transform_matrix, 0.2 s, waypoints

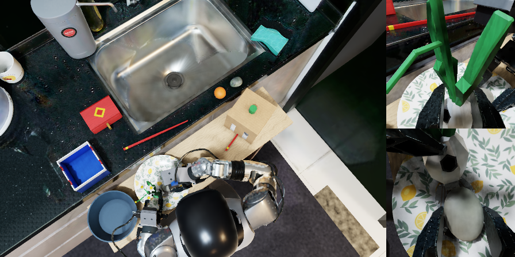R 181 67 -77, 1 74 -68, 100 -1 0, 41. L 163 120 -16, 90 -43 -13, -43 -90 -1, 25. Camera 4 45 1070, 29 -10 -95, -33 -95 0
right matrix: 0.011 1.000 0.008 0.181 0.676 -0.013 0.737 0.067 0.737 -0.003 -0.676 -0.077; gripper: 0.041
left matrix: 0.110 -0.430 0.896 0.163 -0.067 -0.903 -0.425 0.120 0.992 -0.014 -0.128 -0.016; gripper: 0.025

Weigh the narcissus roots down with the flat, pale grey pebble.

right matrix: 0.025 1.000 0.002 0.178 0.673 -0.018 0.740 0.067 0.740 -0.017 -0.673 -0.084; gripper: 0.000
left matrix: 0.109 -0.430 0.896 0.163 -0.067 -0.903 -0.425 0.120 0.992 -0.014 -0.127 -0.016; gripper: 0.000
